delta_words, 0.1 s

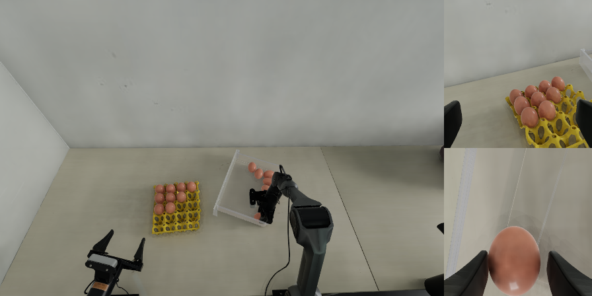R 200 935 377, -21 94 -25, 7 27 96, 49. L -287 753 223, 18 12 98, 97 13 -19, 99. Camera 968, 2 78 63, 100 -3 0

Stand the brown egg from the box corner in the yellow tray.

R left 1 down 6 away 1 ccw 1 close 1 L right 0 tipaway 0 open 1
